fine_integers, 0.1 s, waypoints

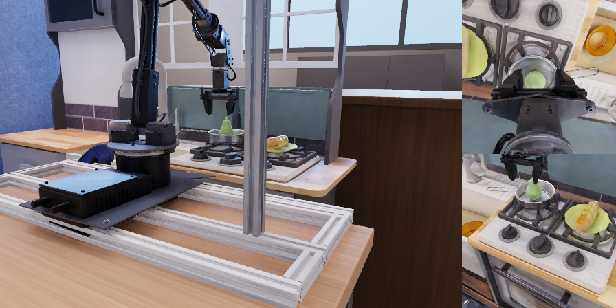R 329 72 106, 2 1 -100, -24 97 0, 46. Camera -412 -408 191, 84 50 -21, 52 -86 0
32925,7182,10577,-3819,31026,52,4617

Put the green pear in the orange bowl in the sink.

34993,7015,11144,-3530,31062,8,4680
